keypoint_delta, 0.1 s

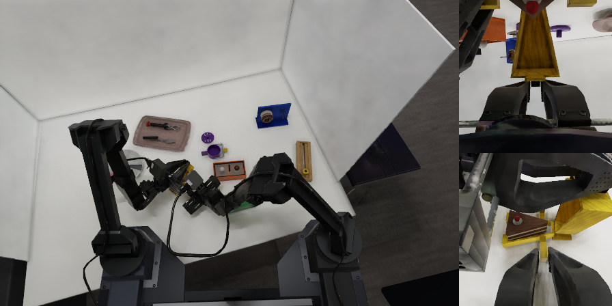R -156 922 349, -62 57 54, 65 0 76, 8. L -165 846 408, 64 21 74, -75 -2 66, 11. Camera 942, -1 88 47, 100 1 0

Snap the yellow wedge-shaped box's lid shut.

R500500500505500506495500494 L497495497503506495495506502
